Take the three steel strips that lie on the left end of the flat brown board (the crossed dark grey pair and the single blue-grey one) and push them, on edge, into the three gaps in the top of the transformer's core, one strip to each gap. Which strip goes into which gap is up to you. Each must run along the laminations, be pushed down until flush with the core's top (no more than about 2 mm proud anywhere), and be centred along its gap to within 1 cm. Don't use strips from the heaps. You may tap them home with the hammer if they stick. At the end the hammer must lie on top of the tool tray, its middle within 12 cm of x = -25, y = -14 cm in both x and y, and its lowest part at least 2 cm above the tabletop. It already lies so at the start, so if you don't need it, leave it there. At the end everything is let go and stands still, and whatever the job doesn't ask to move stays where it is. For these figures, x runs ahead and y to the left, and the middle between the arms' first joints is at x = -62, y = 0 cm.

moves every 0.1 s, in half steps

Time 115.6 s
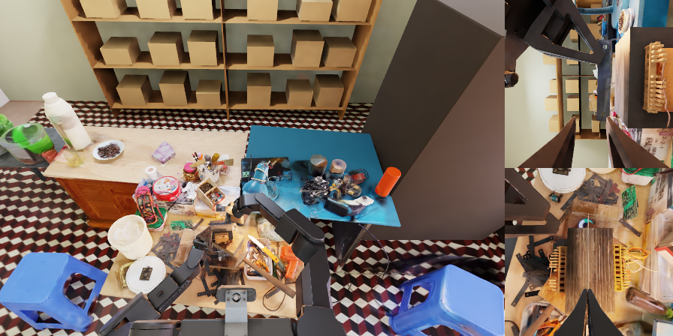C547 R473762403446584496493500600001e558710361 L456758395529500596500600500031e384753298

R504516501 L483490492
R504510501 L489492494
R504508501 L491494496
R504508501 L490494497
R504508501 L490494497
R504508501 L490494497
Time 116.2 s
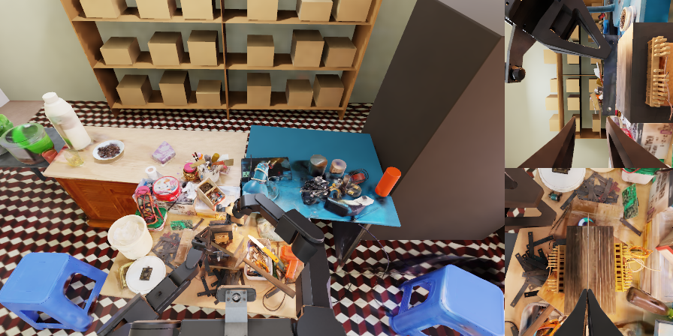C547 R473763403446584496493500600001e558711361 L455757394528500596500600500031e383752297

R503506500 L492496497
L497498498
hold
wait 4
R502502501
R503504502499498502500
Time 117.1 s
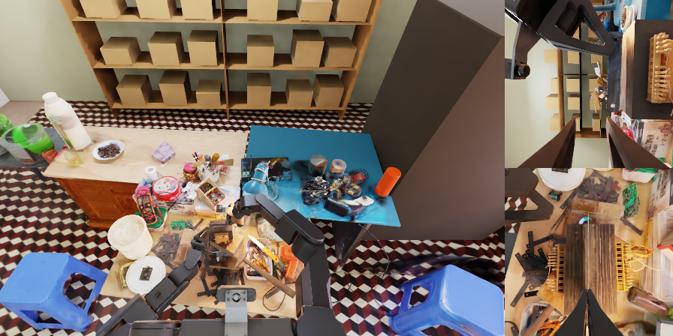C547 R474764403446584495492501600001e558712361 L455756394528500596500600500031e383752296

R503510502
R502514504
R497508498
R495508496
R495508496
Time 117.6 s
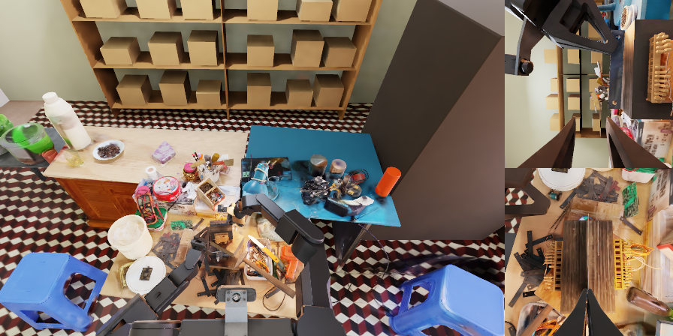C547 R474764404446584496493500600001e558712361 L455756394528500596500600500031e383752296

R496508495
R496508495
R496508495
R496508495
R498506496
R498506493
R499504492
R497504488
R499504489
R500504490
R502502494
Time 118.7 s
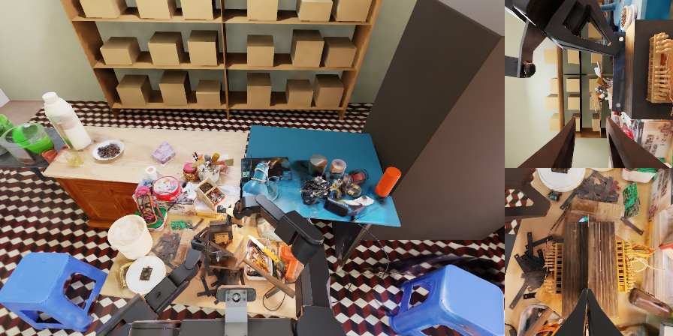C547 R474765404445584496493501600001e558713361 L455756394528500596500600500031e383752296

R504498495
R504498495
R501498496
R499498494
R501498496
R501498496
R500500500
R500502503
R502506504
R505508504501500496500
R503506502
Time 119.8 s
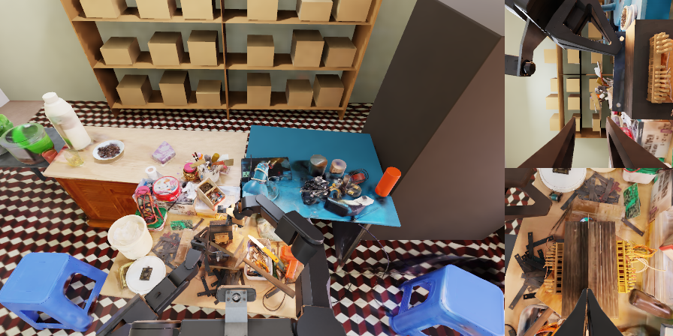C547 R474766403445583495493501600001e558713361 L455756394528500596500600500031e383752296

R500504503
R500504503
R500504503
hold
hold
hold
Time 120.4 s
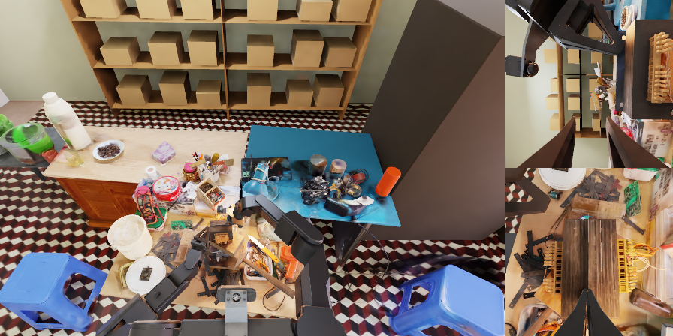C547 R474766403446584495493501600001e557713361 L455756394528500596500600500031e383752296

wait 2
R500496503
R500496503
R500498500502498501514 L498498496
R500498500502498501509 L496498492
R500498503500500500506 L495498484
R499498504 L493498480
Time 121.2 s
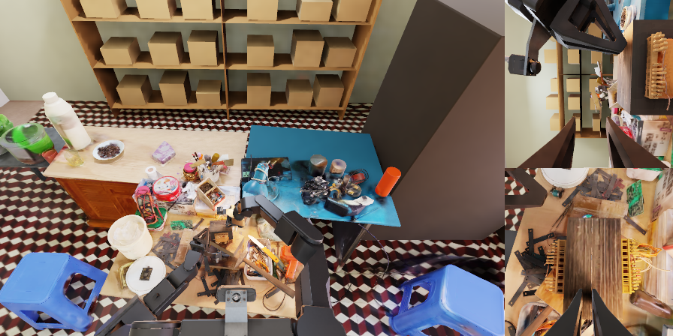C547 R474767403446584494491501600009e557713361 L454756392528500596500600500031e382752295

R500488503 L493496477
R500478503 L491494476
R500466503502500501517 L491494476
R501454506503500500517 L494496475
R504438505503500500510 L495496484
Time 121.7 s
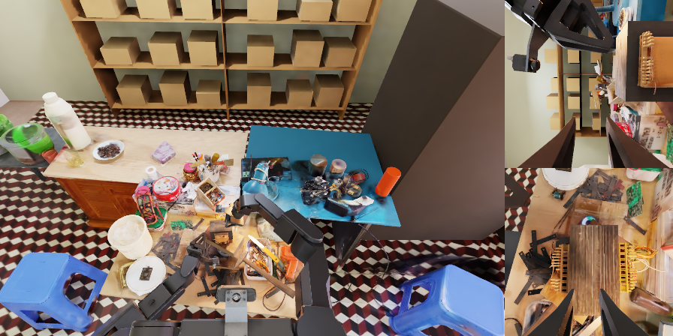C547 R473762402448585493492503600025e557710361 L452756386529500596500600500031e378750291

R508426506504500498500 L497496488
R514420508507500498500 L496496495
R517420508506502499500
R514438505
R514454505504500501500
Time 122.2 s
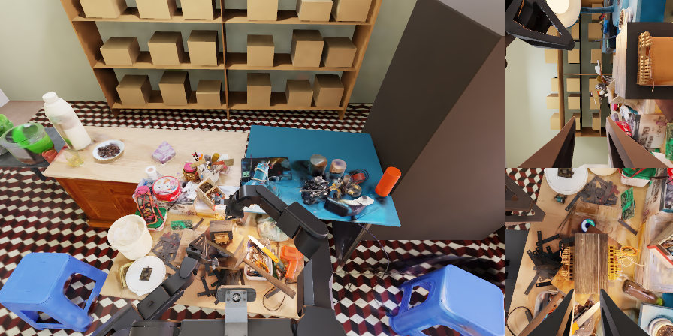C547 R474747403451587495492501600025e560703363 L451755385529500596500600500031e378749290

R509472504
R508482506
R508488506
R508488506
R508488506
R508488506
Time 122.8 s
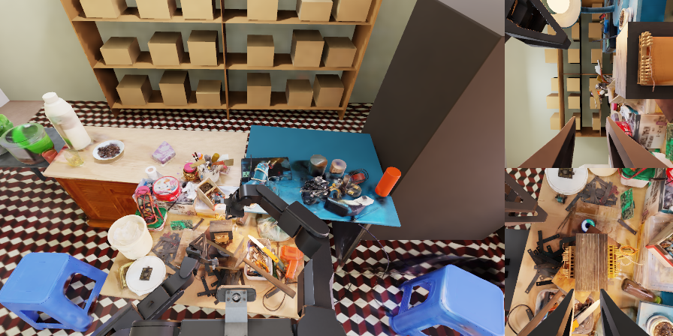C547 R475746403451587495492501600025e561702363 L451755385529500596501600500031e378749290

R506490505
R502490504
R499492502
R499496502
hold
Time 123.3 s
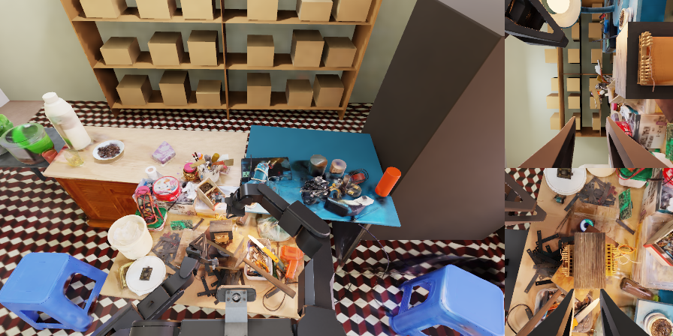C547 R476745403450587496492500600025e561702363 L451755385529500596501600500031e378749290

hold
hold
hold
hold
hold
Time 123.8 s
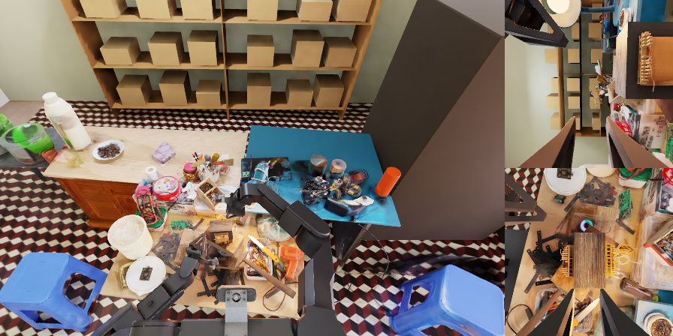C547 R476745403450587496492500600025e561702363 L451755385529500596501600500031e378749290

hold
hold
hold
hold
hold
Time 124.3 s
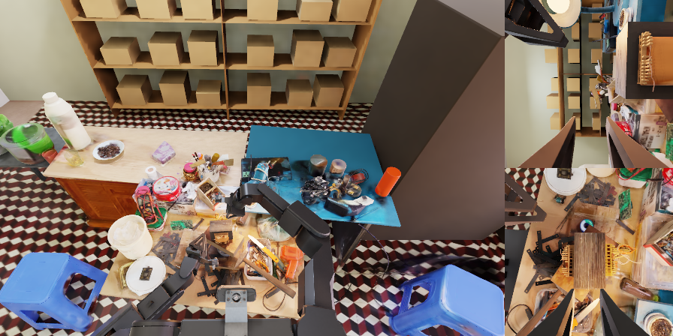C547 R476745403450587496492500600025e561702363 L451755385529500596501600500031e378749290

done
